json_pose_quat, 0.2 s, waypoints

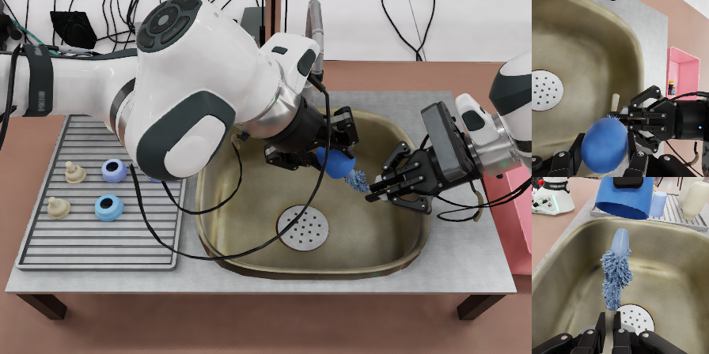R 407 -171 226, -5 79 -61, 98 15 11, 12. L 402 -90 334, 18 -55 -81, 6 -82 57, 48. Camera -1 7 873, 56 1 -83, 2 -100 0
{"right": {"position": [0.407, -0.171, 0.226], "rotation": [0.300, -0.566, -0.695, -0.326], "gripper": 0.012}, "left": {"position": [0.402, -0.090, 0.334], "rotation": [0.296, 0.950, 0.055, 0.080], "gripper": 0.048}}

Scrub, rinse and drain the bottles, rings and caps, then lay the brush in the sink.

{"right": {"position": [0.401, -0.169, 0.230], "rotation": [0.288, -0.590, -0.675, -0.336], "gripper": 0.000}, "left": {"position": [0.402, -0.089, 0.334], "rotation": [0.295, 0.951, 0.057, 0.079], "gripper": 0.008}}
